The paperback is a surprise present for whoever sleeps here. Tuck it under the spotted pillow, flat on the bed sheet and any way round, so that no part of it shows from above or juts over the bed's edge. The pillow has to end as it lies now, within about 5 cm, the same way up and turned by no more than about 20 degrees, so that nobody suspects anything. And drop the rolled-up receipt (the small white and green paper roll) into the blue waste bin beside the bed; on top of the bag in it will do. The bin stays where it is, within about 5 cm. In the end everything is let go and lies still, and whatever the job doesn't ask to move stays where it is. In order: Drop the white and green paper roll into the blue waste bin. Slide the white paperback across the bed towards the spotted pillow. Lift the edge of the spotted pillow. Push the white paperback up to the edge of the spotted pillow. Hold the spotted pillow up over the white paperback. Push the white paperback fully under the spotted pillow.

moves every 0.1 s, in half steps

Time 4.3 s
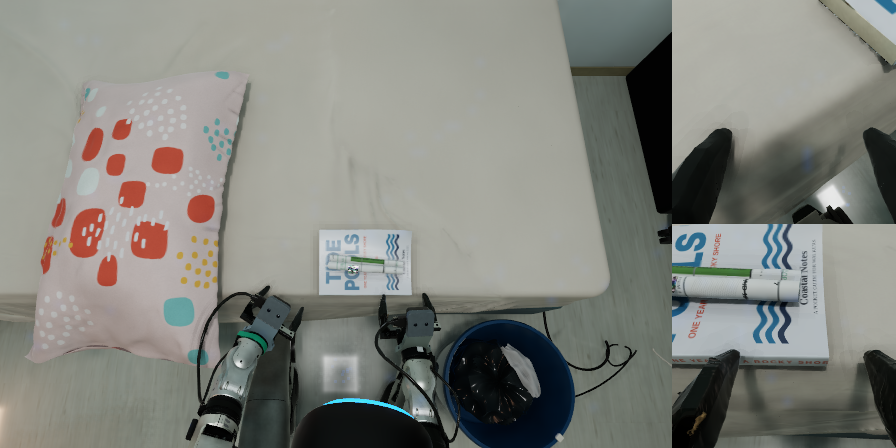C573 R535724285494537593600508503077e535678205 L472729284536556574584514448078e452672215

R499476510493494477495 L477482465513502516500
R499454520485488452495 L453462428527504532500
R492440529478478436492 L444444411539508545500
R495442533476476435495 L452430422547512546500
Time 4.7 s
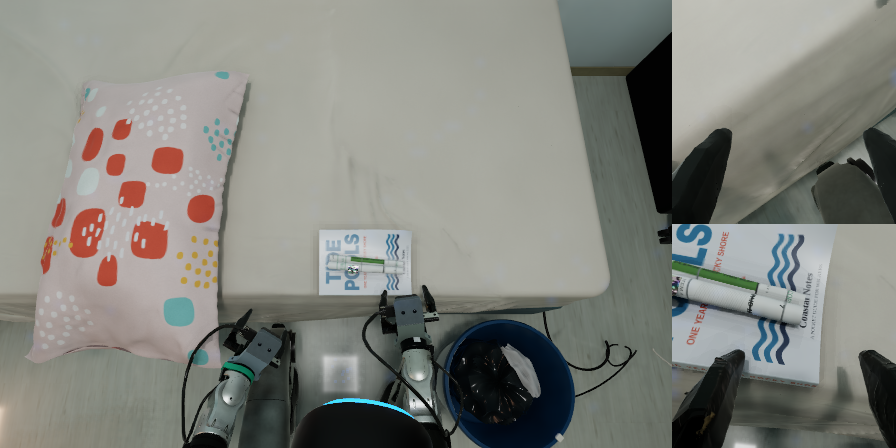C573 R535719287497545589599487509071e535677203 L464727271527555579581531451078e449669204

R494458527471472438493 L453438428546514552500
R492470526465468441495 L448452425541514559500
R491480520461468443493 L447466427536512563500
R490488516461468443495 L444476425532512566500
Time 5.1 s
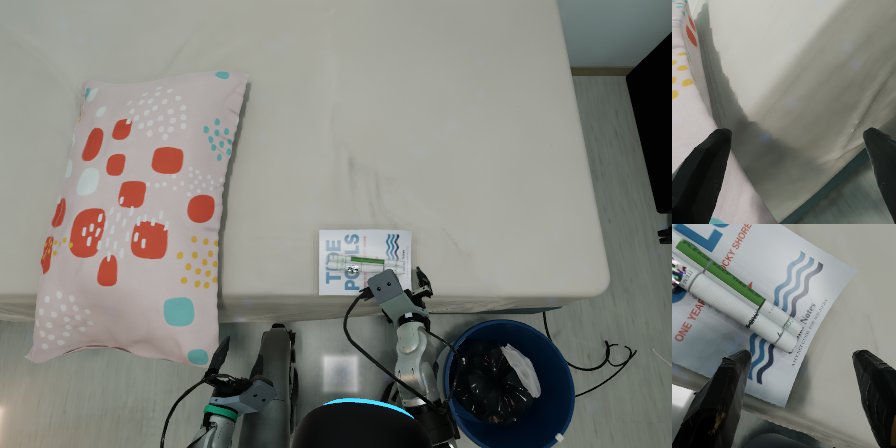C573 R533712293500562578584458533063e539677212 L454718258515542590562567459078e445662192

R490494512462464449494 L437488432525506559500
R489498510461458455500 L432498437520500554500
R490508503458454462495 L427508446515494546500
R488510502457450466500 L424514449513492545500
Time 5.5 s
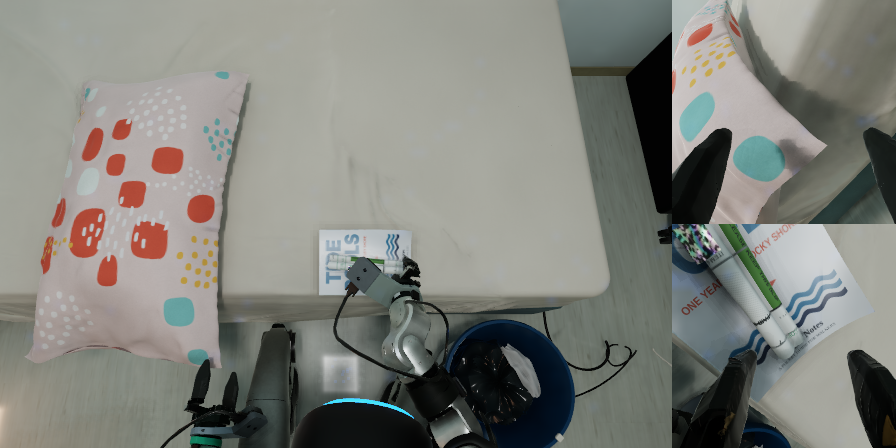C573 R530711296500580560554449567055e545672228 L442717248501529596535589473078e445660191

R488512502457450468500 L448512465506494529500
R488512504457448468500 L472508474500498516500
R488512504457448470495 L490502485497500507500
R490512503457448470495 L495502491
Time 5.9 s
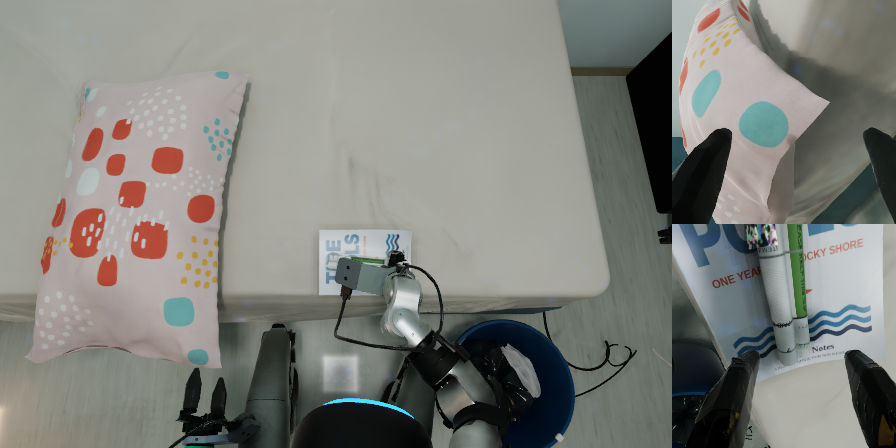C573 R527713297500591542523459588053e547664239 L437718246496526596528593476078e445662193

R496508503471466480500 L495502491
R504504501486486490500 L496502488
R505498503 L497502490
R501490510 L497500494
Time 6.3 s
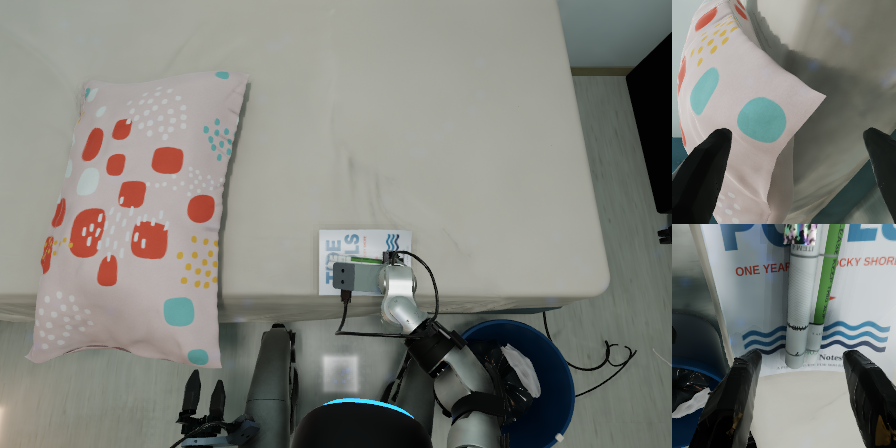C573 R526715296503595530506470595050e546661243 L437718245496528596527593474078e445661192

R501490510
R501490510
R501490510
R501492508
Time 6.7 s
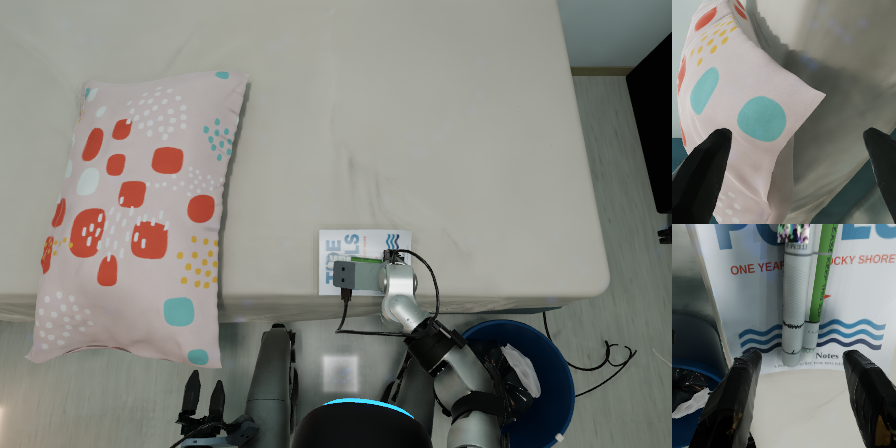C573 R526714296503595530506470595050e546661244 L437718245496528596527593474078e445661192

R501496504
hold
hold
R499518508498500500495
R496538517498500500495
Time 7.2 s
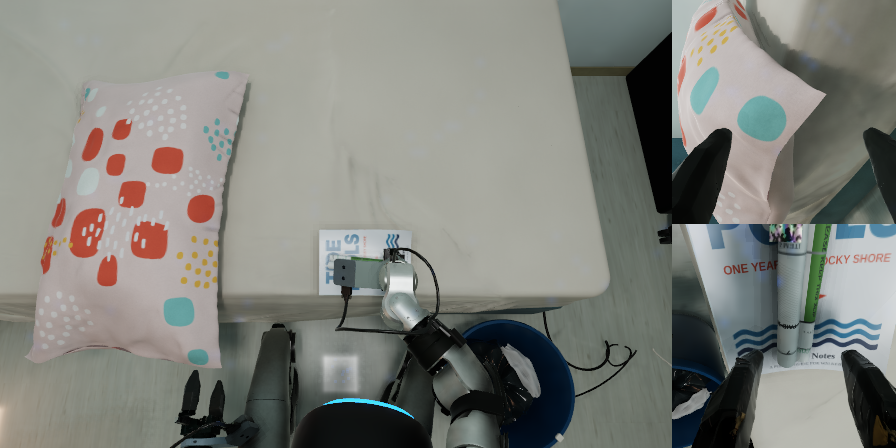C573 R526715298503595530506470595047e544660244 L437718244496528596527593474078e445661192

R499550518498500500492
R504552514498500500494
R507536507498500500486
R507522503500500500488
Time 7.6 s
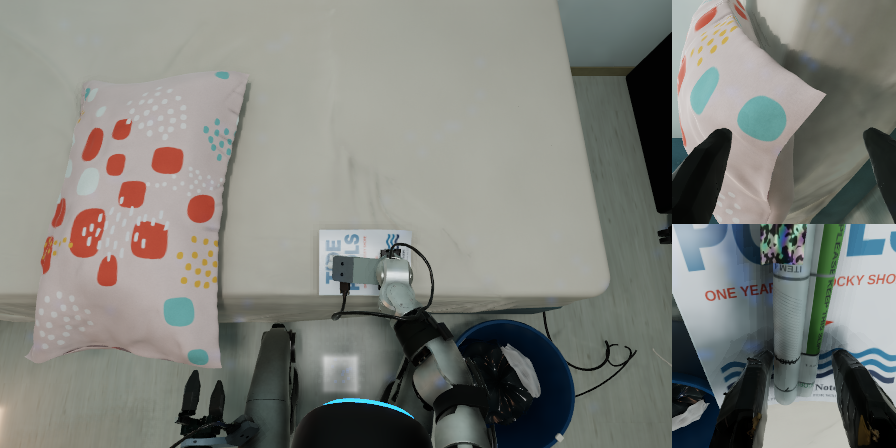C573 R526722300503596529507471595033e538660246 L437718244496528596527593474078e445661192

R502508500500500500476
R498502500500500500481
R496502499500500500488
R498502500500500498488
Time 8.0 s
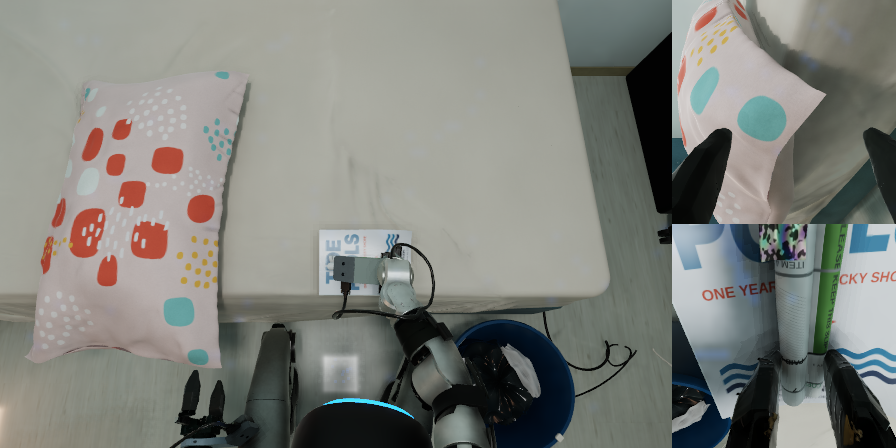C573 R526723300503596529507470595024e538660246 L437718244496528596526593474078e445661192

R498502500500498498488
R505480493
R506458487
R504442485
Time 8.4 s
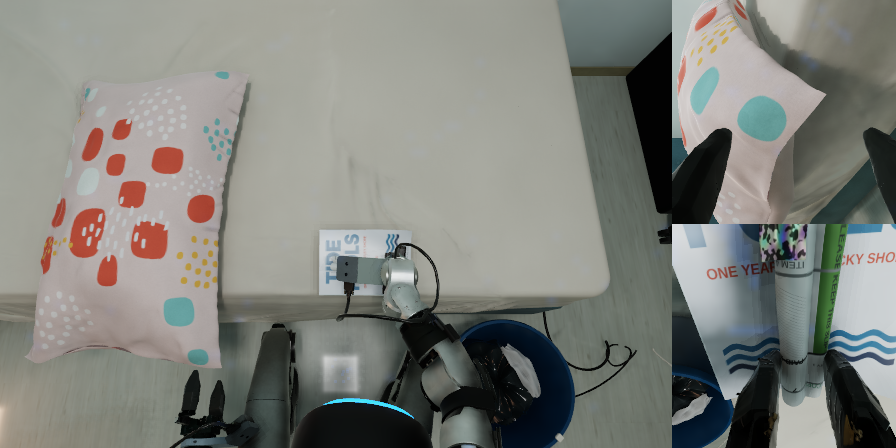C573 R528719299503596529507471595024e542660245 L437718244496528596526593474078e445661192

R495438482
R496460488
R497480494
R497498496
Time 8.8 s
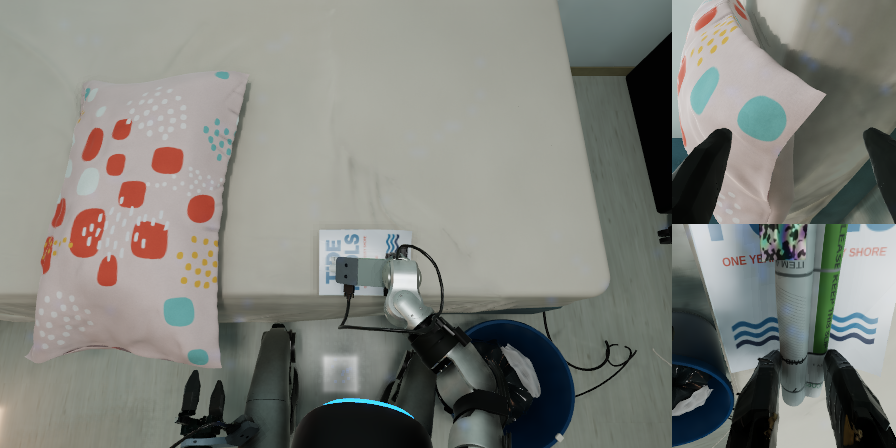C573 R527713297503596529506471595024e546659245 L437718244496528596526593474078e445661192

hold
hold
hold
R526502484502508500490
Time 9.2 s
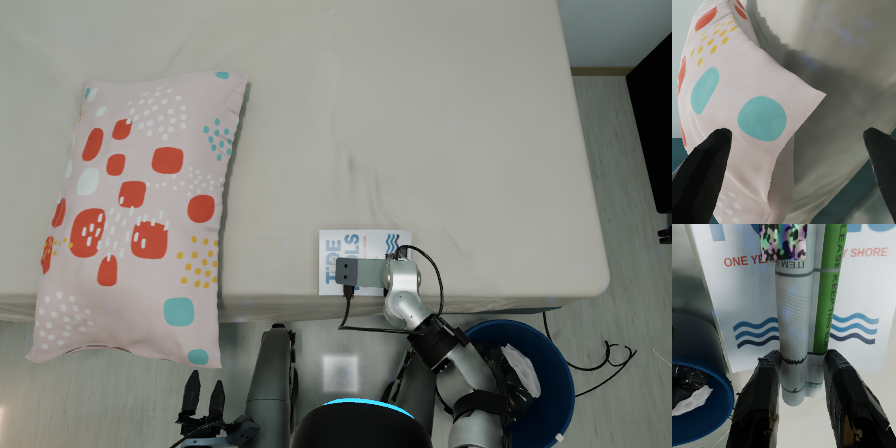C573 R528713297503596529507471595024e547660244 L437718244496528596527593474078e445661192

R552502470504516499490
R569498463506522501490
R543494477506516501490
R543494477506516501490
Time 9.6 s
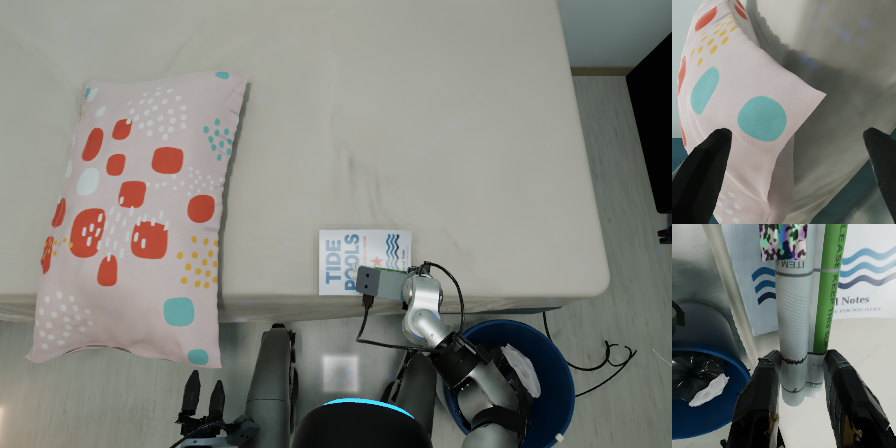C573 R538714291507595530516469594024e555662237 L437718244496528596527593474078e445661192

R552496472506518501490
R571498463506522499490
R547494479506514501490
R548494481506514501490
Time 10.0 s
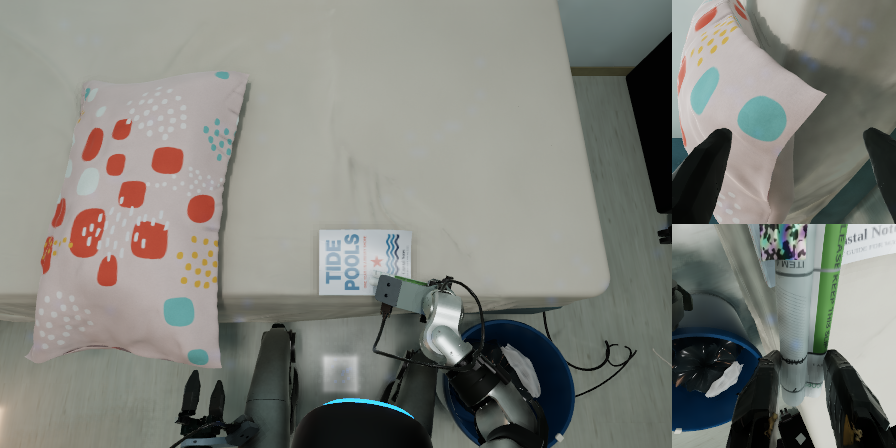C573 R548714285510595531526468591024e561663231 L437718244496528596526593474078e445661192

R557496473506518501490
R571500461506522499490
R549496477506516501490
R547500477506516501490
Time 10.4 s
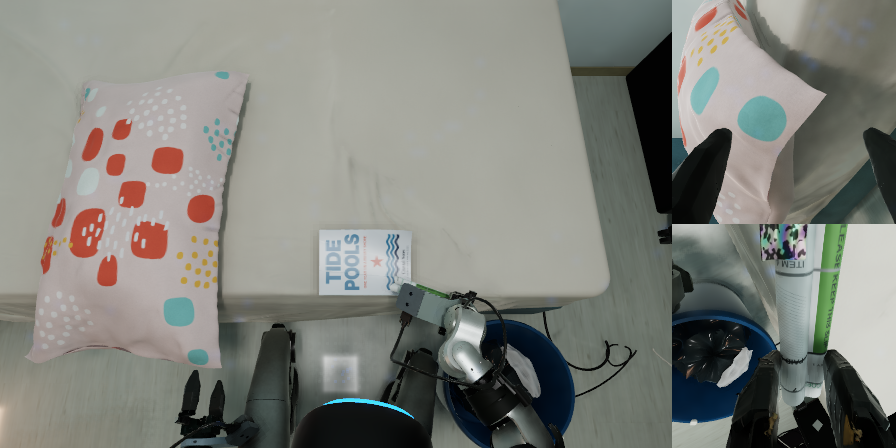C573 R558715279514594531535466587024e565663223 L437718244496528596526593474078e445661192

R554504468506520501490
R568510456506522499490
R549502475506516499490
R545506475506516499490
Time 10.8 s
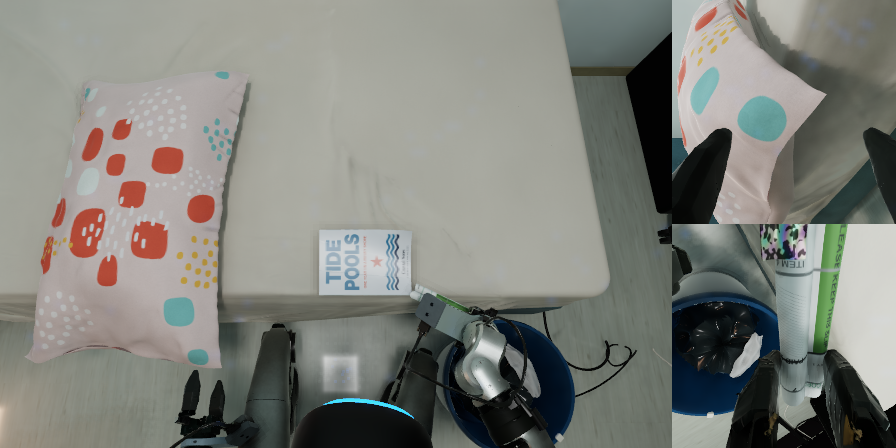C573 R566717272517593531543464583024e568662217 L437718244496528596526593474078e445661192

R549514464506518497490
R563522448505522495490
R546512469506514497490
R542514470506514497490
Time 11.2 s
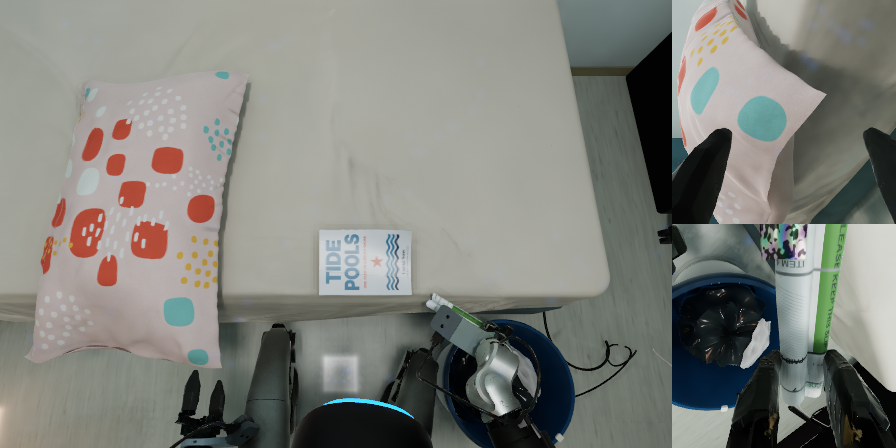C573 R574720265522592532551461577024e569663209 L437718244496528596526593474078e445661192

R548524458504518497490
R558534441503522495490
R542524459504516497490
R544524459504516497490
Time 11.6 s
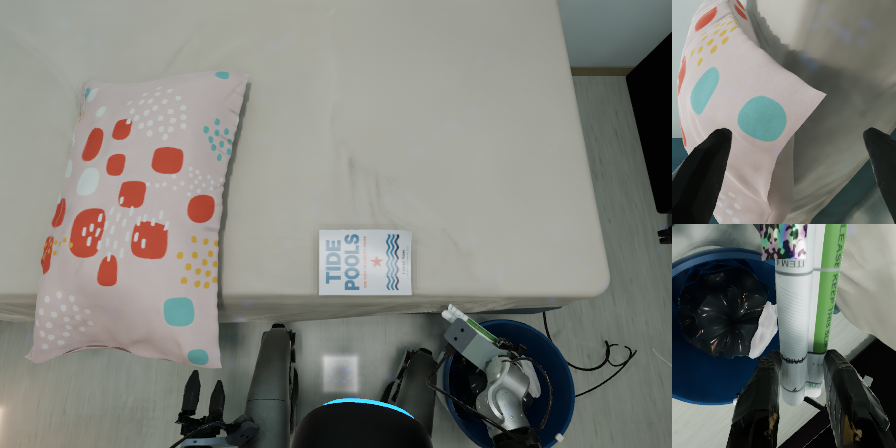C573 R582725258526591532558459570024e568663203 L437718244496528596526593474078e445661192

R550528452502518498490
R557536437501522496490
R542526455502516498490
R544526453502516498490
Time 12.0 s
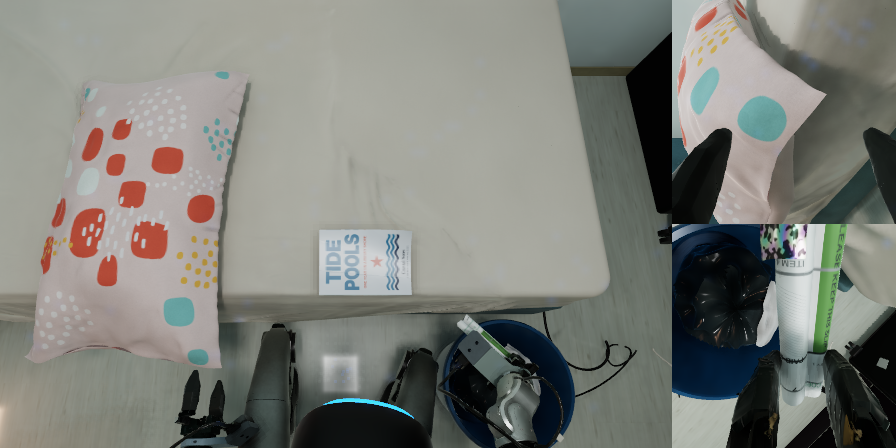C573 R589729251531590530564457564024e567664199 L437718244496528596526593474078e445661192

R549530446502518498490
R556538431501522496490
R543528447499518496490
R541530447499516496490
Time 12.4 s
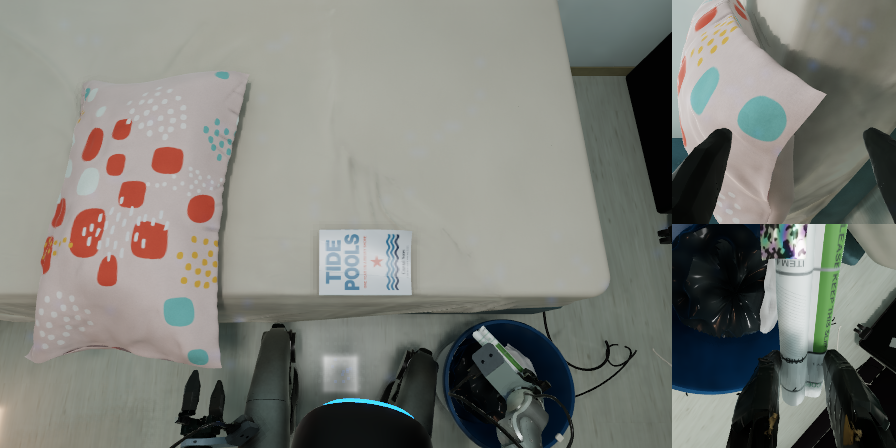C573 R595734244535589529569455557024e565664197 L437718244496528596526593474078e445661192

R541532447500516498490
R542534443500516498490
R537528452500514498490
R528526459500512498490
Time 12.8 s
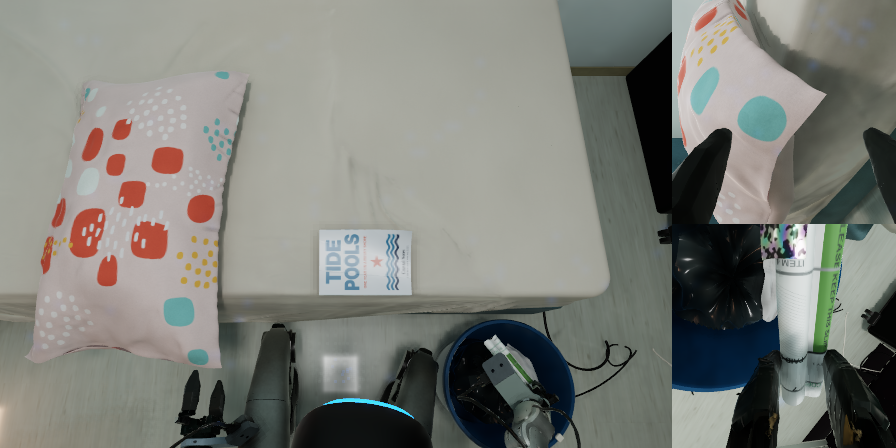C573 R602739238538588528572453550024e564666198 L437718244496528596526593474078e445661192

R523526464498508498490
R519524465496508499490
R517520465496506499490
R513518468496504499490
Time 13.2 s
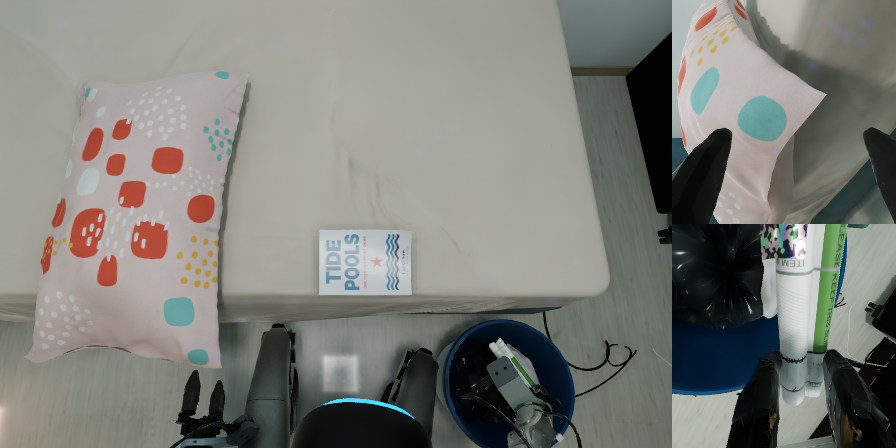C573 R604742236540588527574452547024e564667201 L437718244496528596526593474078e445661192

R512518470
R512518470496504499490
R511518468496506499490
R509512468494504499490
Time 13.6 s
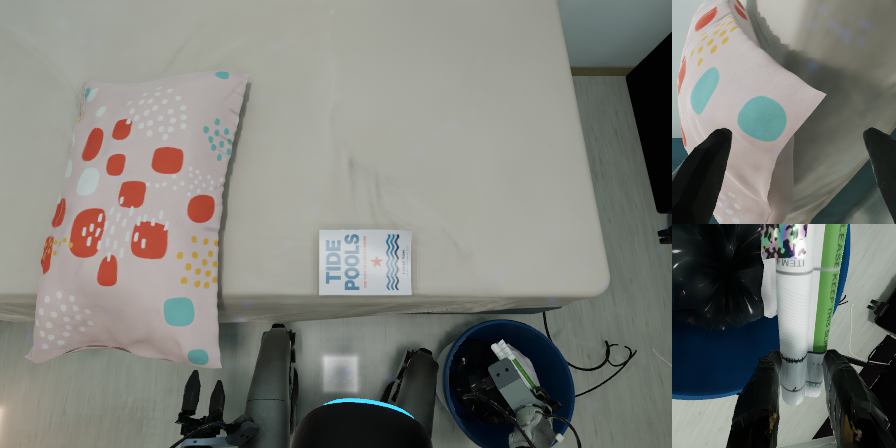C573 R605745234541587527575451545024e563668204 L437718244496528596526593474078e445661192

R506508471494502499490
R504504475
R507504477496500499523
R505504477496500499523
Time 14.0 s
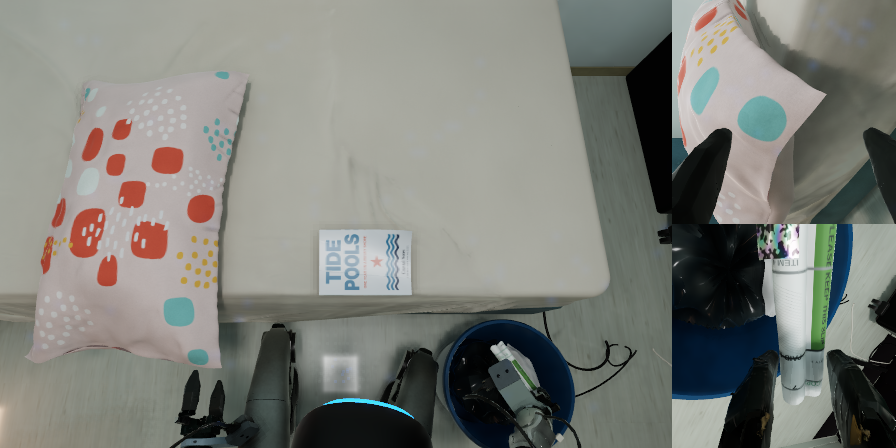C573 R605745234541587527575451545037e563668204 L437718244496528596526593474078e445661192

R505504477494502499516
R504500483
R503500491
hold
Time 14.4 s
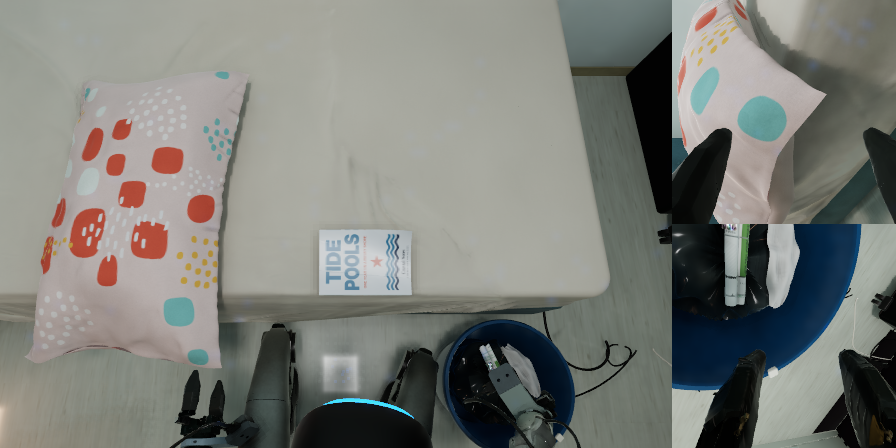C573 R606746231541588525575452546045e563668203 L437718244496528596526593474078e445661192

hold
hold
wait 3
R478474528509502505494
R456450557518504510494
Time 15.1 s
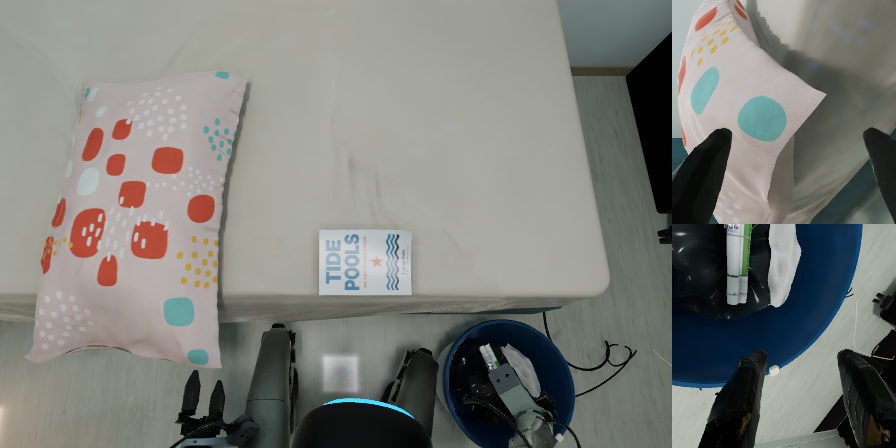C573 R605745231541588524575453546044e563668202 L437718244496528596526593474078e445661192

R438428588528506512490
R434422601532508513493
R435422595530510512489
R433426591528510514492
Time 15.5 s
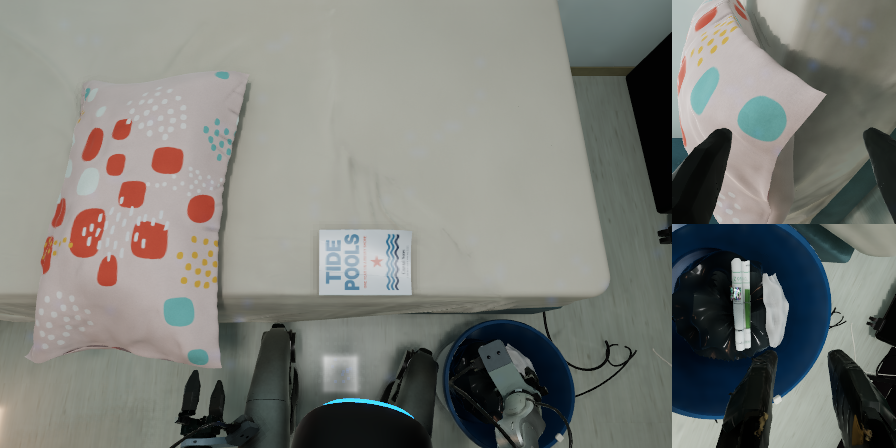C573 R593732247535586537580452535029e562666195 L437718244496528596526593474078e445661192

R437438582524508515489
R444450573523508517493
R451460564520506515500
R449468562519504519493
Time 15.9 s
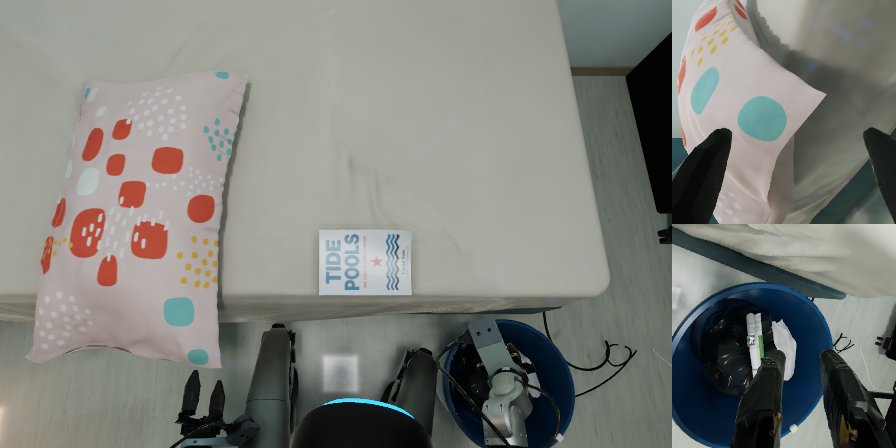C573 R584725259528584546586457526020e560669198 L437718244496528596526593474078e445661192

R447472564520504523493
R445474565520504525500
R445476565520504525494
R443476567520502525494
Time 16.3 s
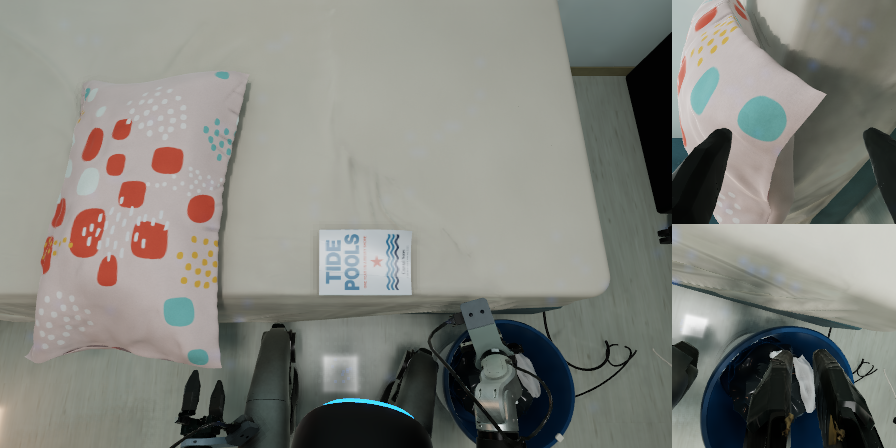C573 R574721270518582554592467521010e558671203 L437718244496528596526593474078e445661192

R443478567520502525500
R443482565520502525500
R443484565520504527500
R447484563520502525500
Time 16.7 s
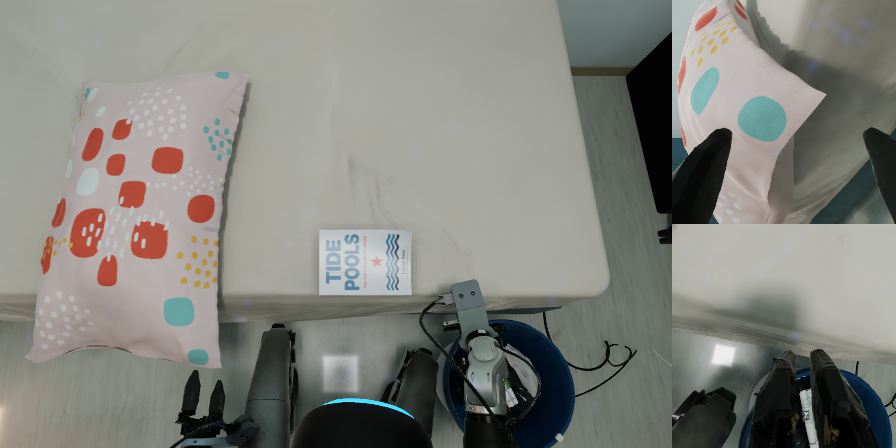C573 R565719280506578562596479517008e554673209 L437718244496528596526593474078e445661192

R447490564516502526492
R445500567512500527492
R455502553509498521500
R458510545505496521500
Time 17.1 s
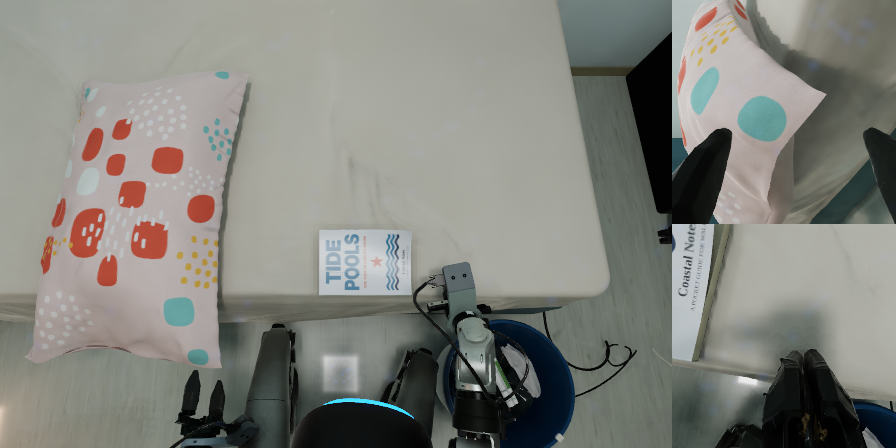C573 R557720289496575566598491516000e551674216 L437718244496528596526593474078e445661192

R460514542505496521500
R458514547505496521500
R470508531504498514500
R474504526504498512500
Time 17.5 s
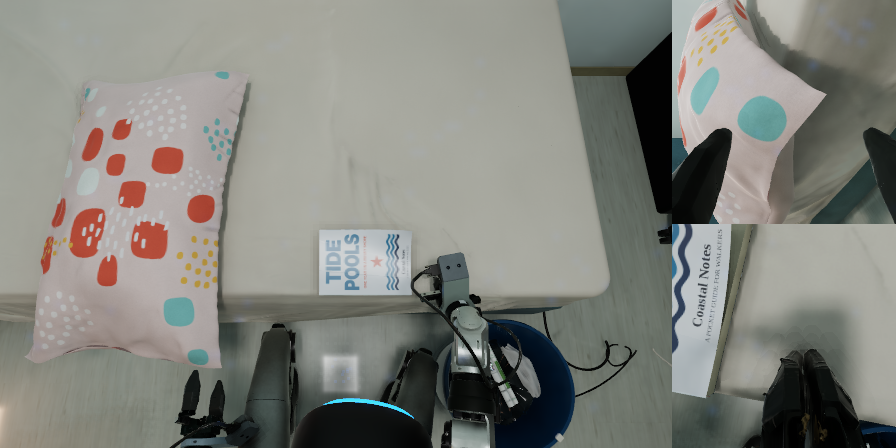C573 R553724294489575566599500516000e550673222 L437718244496528596526593474078e445661192

R472502528504498512500
R472500532506496511500
R474500526506496511500
R477498524505496509500
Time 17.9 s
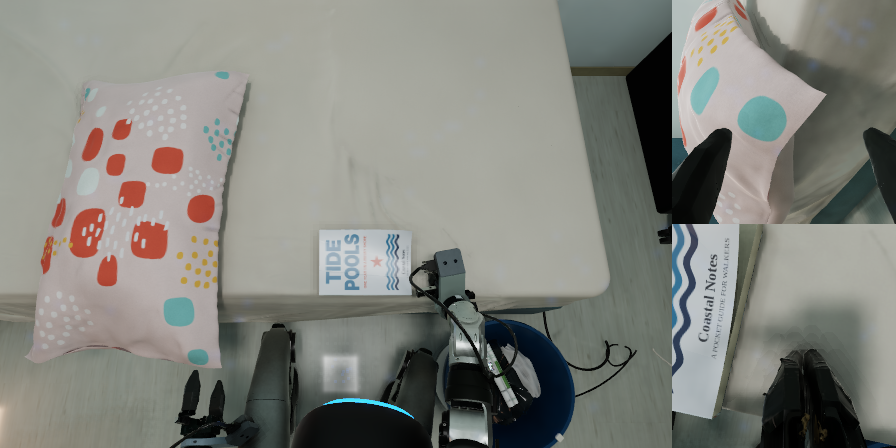C573 R551726297485574565598504517000e549672225 L437718244496528596526593474078e445661192

R476494526505498509500
R476494526505498509500
R476494526505498509500
R479492523505498507500
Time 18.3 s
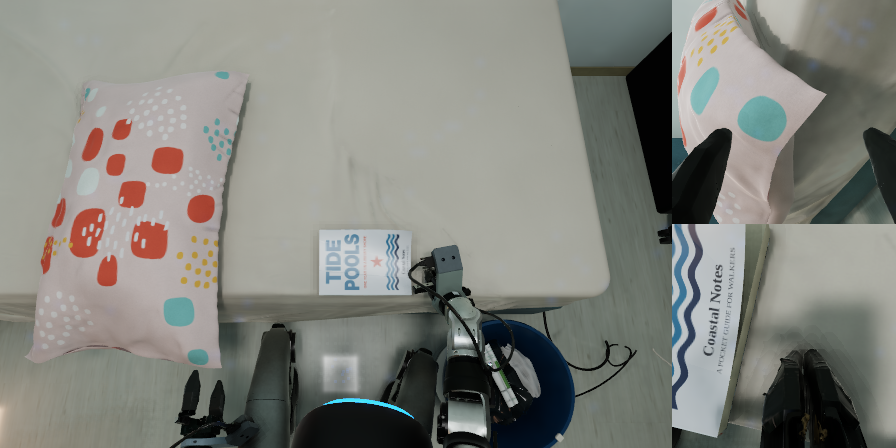C573 R549727298482574565598508517000e548671228 L437718244496528596526593474078e445661192

R483490519507498505500
R484486516507498503500
R486486514505498503500
R486486514
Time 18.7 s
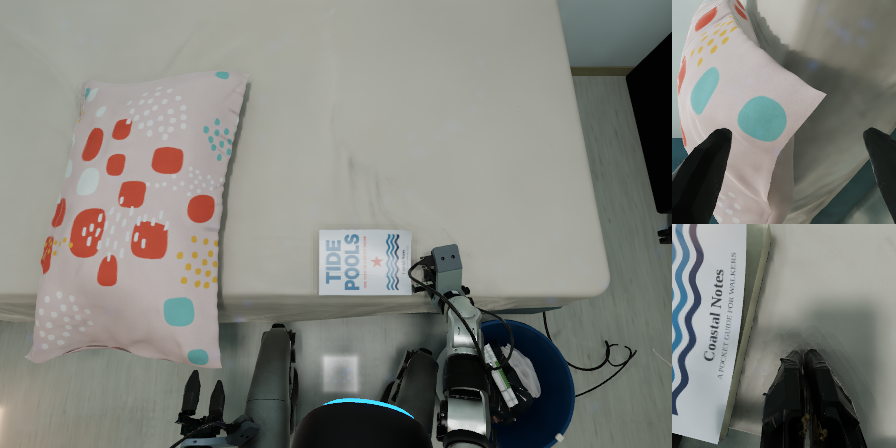C573 R549728299481573566598509518000e548671229 L437718244496528596526593474078e445661192

R486488512505498503500
R490488512
R494488511
R495492509
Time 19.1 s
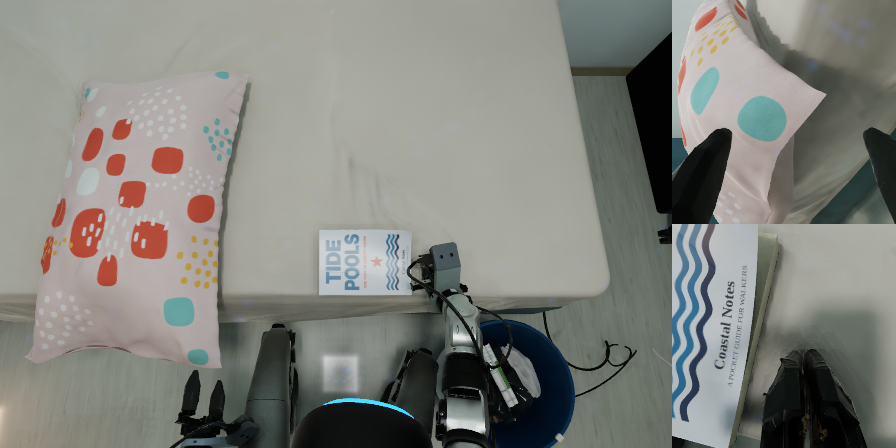C573 R547727300480572566598510518000e548671230 L437718244496528596526593474078e445661192

R497496505
hold
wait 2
R486510500498494498500 L498500514501500506500
R470520500498488498500 L496498527502500514500
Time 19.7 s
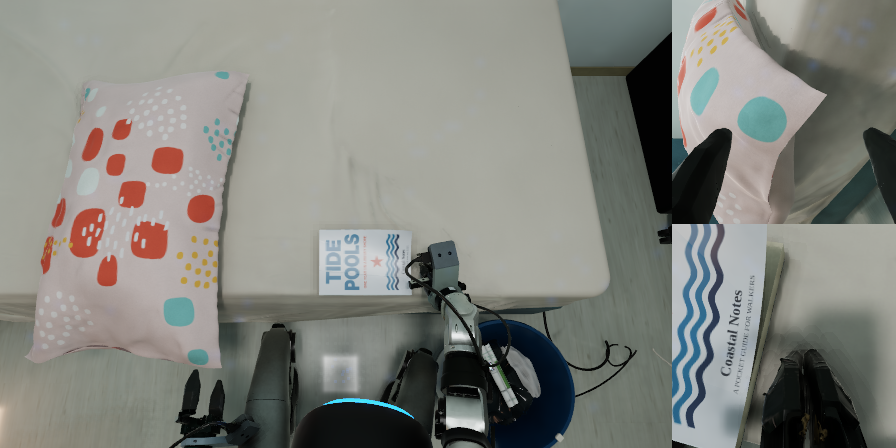C573 R545726302479571567597510520000e547671230 L436718245496528596525593474078e445661192

R457520498496488499500 L494498539503500520500
R454516493496490499500 L496498543503502520500
R445508494498494498500 L496498543503502520500
R432506494 L496498541503502520500
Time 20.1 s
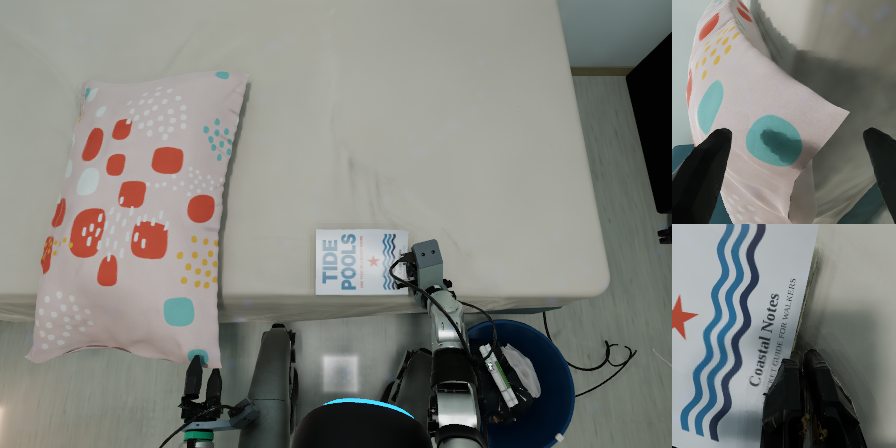C573 R539728302477571566597510524000e544671232 L435718251494526596515596475078e445662194

R426506495 L496498539503500520500
R436506493498496498500 L497498535503500518500
R450506493 L496496529502500514500
R471506492 L499496518501500508500
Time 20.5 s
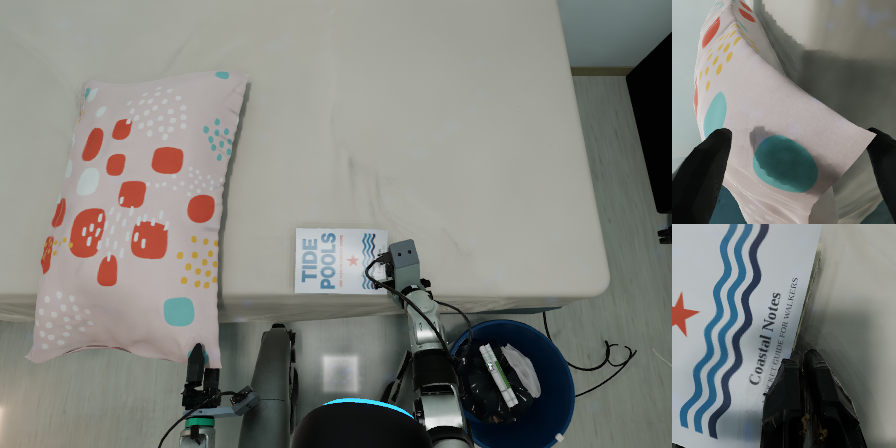C573 R528728302476571566596510525000e539672231 L435718257491525597505597476078e446664196

R473506492 L500498512
R473506492 L501498508
R471506492 L503498506
R473506494 L503498506
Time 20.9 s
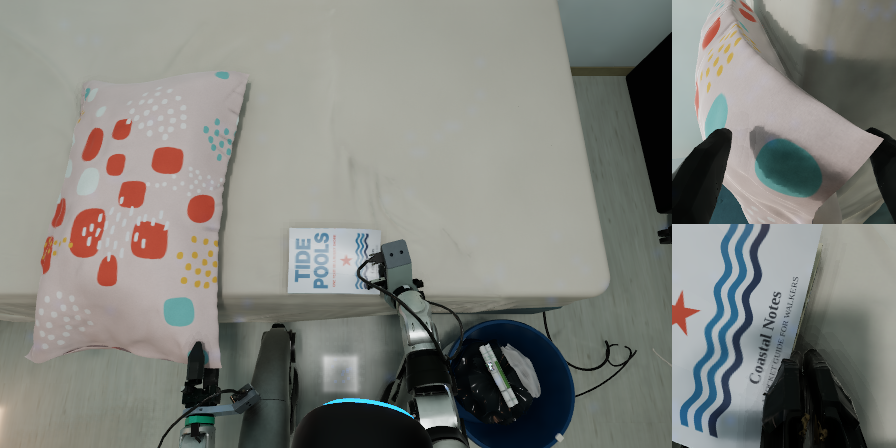C573 R524728302476571566596509525000e537672231 L434717258491524597504597476078e446664196

R475506494 L501498506
R474508492
R475506494
R477506493
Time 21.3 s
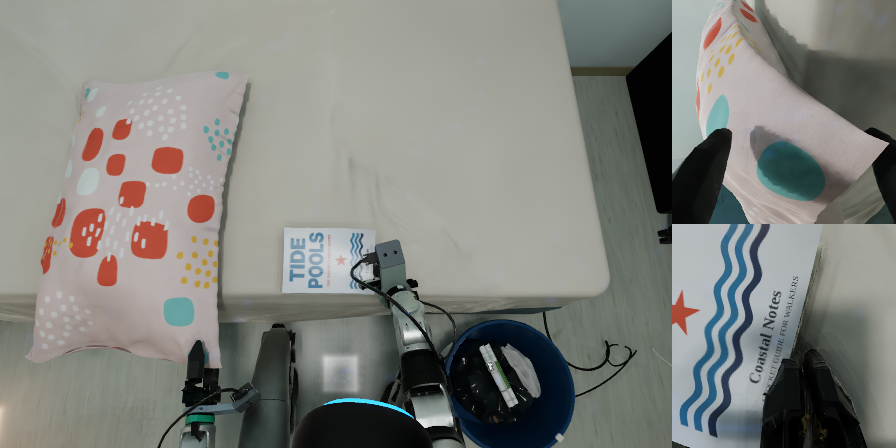C573 R521728302476571566596509525000e535672231 L434717258491524597504597476078e446664196

R483506492
R489506494
R491506493
R491506493
R491506493
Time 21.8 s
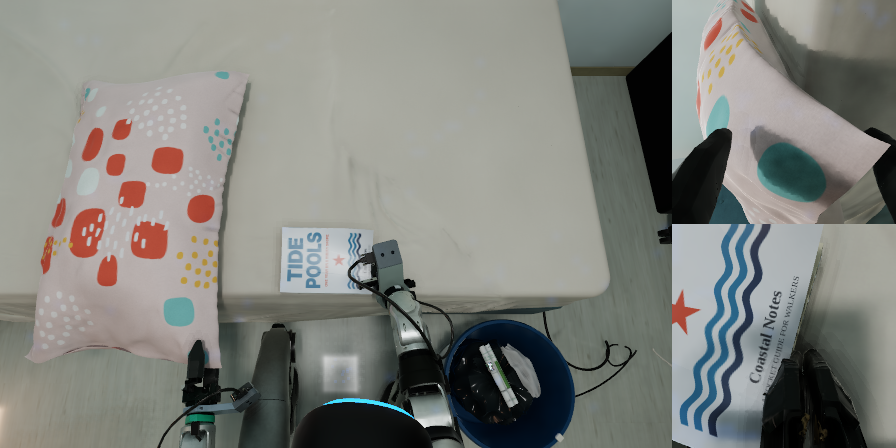C573 R521728302476571566596509525000e535672231 L435717258491524597504597476078e446664196

R493506493
R493506493
R495506495
R497506494
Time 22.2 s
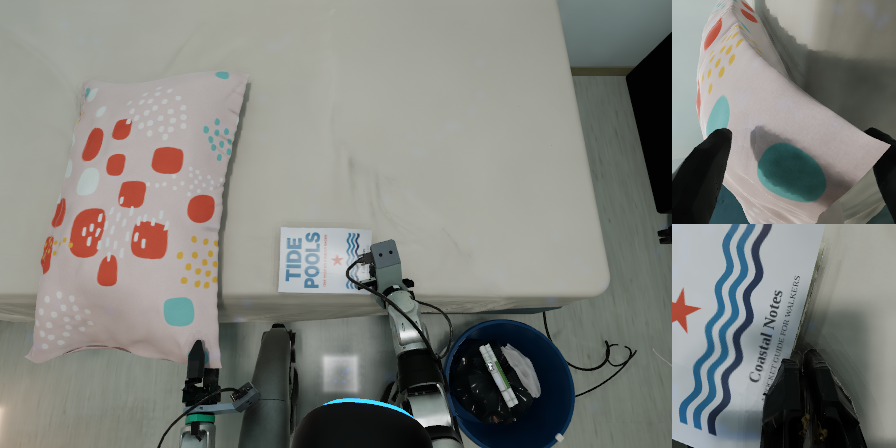C573 R520728302476571566596509526000e535672231 L435717258491524597504597476078e446664196

R499506494
R499506494
R499506494
R499504494
R499504494
R501504496
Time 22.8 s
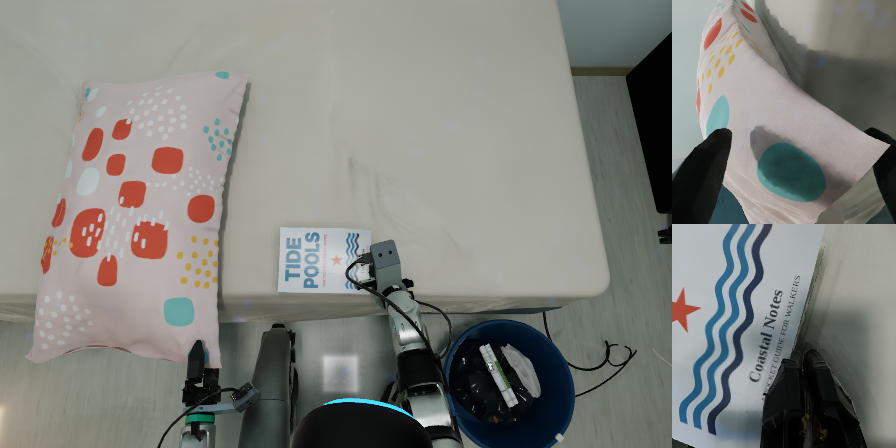C573 R519728302475571566596509526000e534672231 L435717258491524597504597476078e446664196

R501504496
R501504496
R501504496
R502504498
R502504498
R502504498
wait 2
R478502499500498500500 L500490500
R453502499 L500482500
R435502499500496502500 L500472500
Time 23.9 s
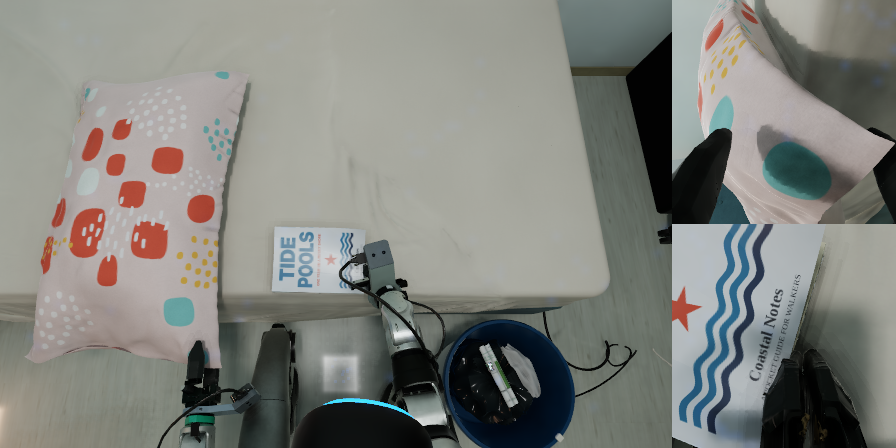C573 R514728302475571566596510527000e532672232 L435716258492525597504597476078e445663194

R431502500502494502500 L498468502
R436502501 L496458503504502501500
R435502499 L497448507504504501500
R457504498 L497460507
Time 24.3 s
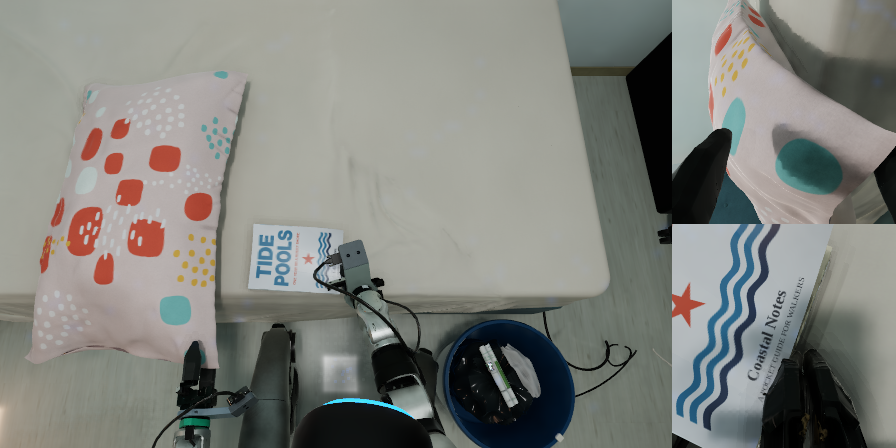C573 R503728302472570566595510529000e527669234 L435710257493525597503597475078e444659190

R465504497502500500500 L497458509506502499500
R469504498 L495458507506502499500
R463502497 L493452507508502501500
R473504498 L495462509508500499500
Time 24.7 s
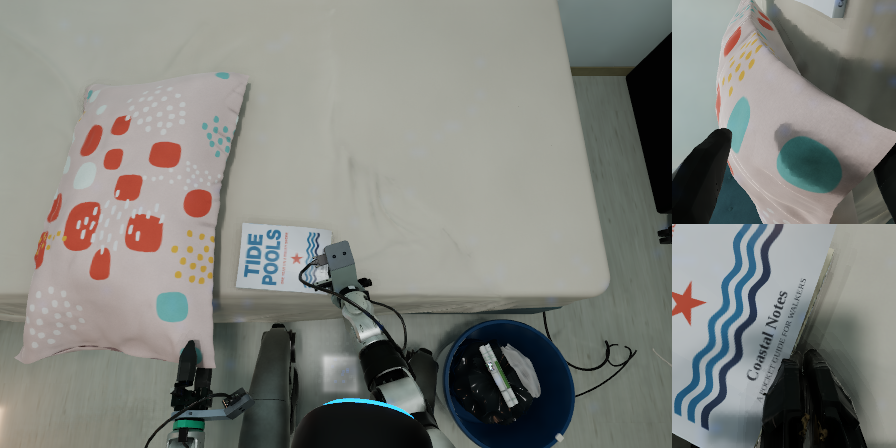C573 R498728302473569567595509529000e524667237 L435705258495525597502597475078e443656188

R488504498 L497466509508500499500
R495504497 L495468507
L495468507
L495470507506500499500
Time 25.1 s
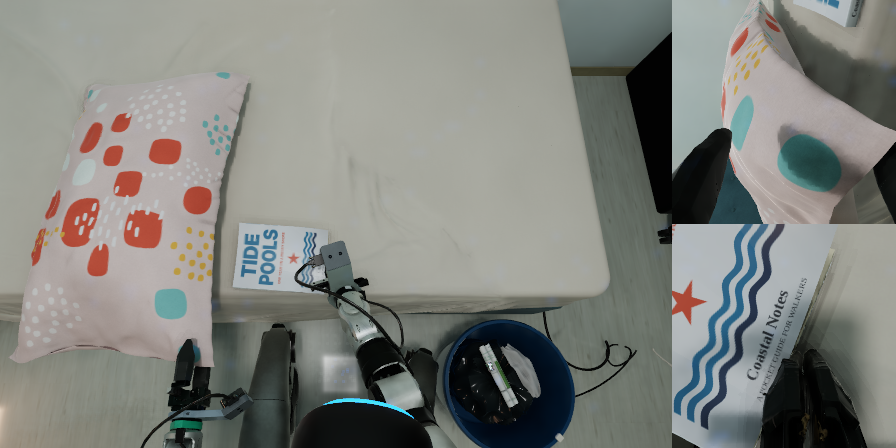C573 R496728302472569567595509530000e523665239 L435701258496524597502597476078e443654186

R499504496 L495472505
R499504496 L493470505506502501500
R499502496 L495474505
L495480505
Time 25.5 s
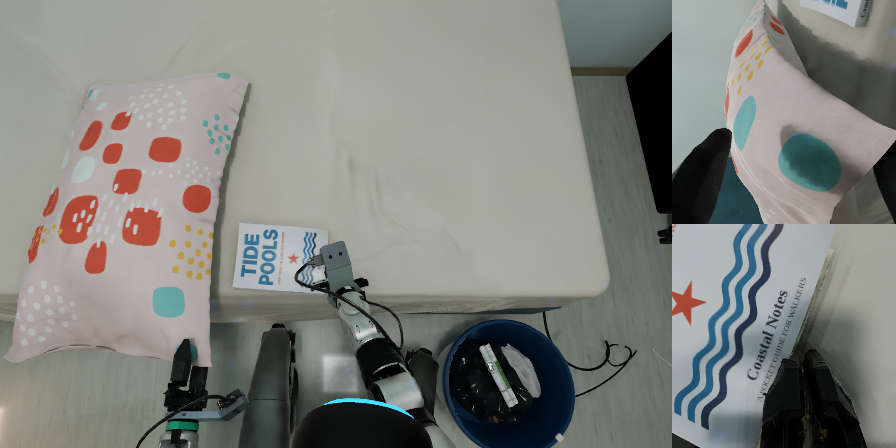C573 R496728302473569567595509529000e523665238 L435699258497523597502597477078e442653185

L495484505
L495486505
L495486505
L496490503
